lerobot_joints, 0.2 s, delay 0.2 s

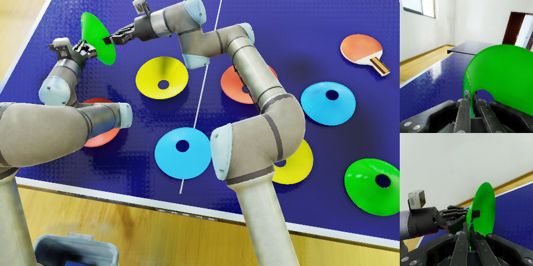R joints 108 -21 32 -141 -26 160, 761 348 216, -2 94 -33, 89 -13 -44, 4. L joints 90 -50 104 -213 -89 -185, 786 448 172, 93 3 -36, 6 -99 8, 7. Camera -3 24 1023, 47 3 -88, 1 -100 -3
{"right_j1.pos": 108.4, "right_j2.pos": -21.1, "right_j3.pos": 32.4, "right_j4.pos": -140.9, "right_j5.pos": -25.8, "right_j6.pos": 160.5, "right_grip.pos": 4, "left_j1.pos": 90.2, "left_j2.pos": -50.3, "left_j3.pos": 104.0, "left_j4.pos": -212.8, "left_j5.pos": -88.5, "left_j6.pos": -185.0, "left_grip.pos": 8}

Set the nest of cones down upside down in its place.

{"right_j1.pos": 108.1, "right_j2.pos": -22.2, "right_j3.pos": 34.0, "right_j4.pos": -140.9, "right_j5.pos": -25.5, "right_j6.pos": 160.0, "right_grip.pos": 34, "left_j1.pos": 90.0, "left_j2.pos": -50.4, "left_j3.pos": 104.1, "left_j4.pos": -213.0, "left_j5.pos": -87.9, "left_j6.pos": -184.6, "left_grip.pos": 0}
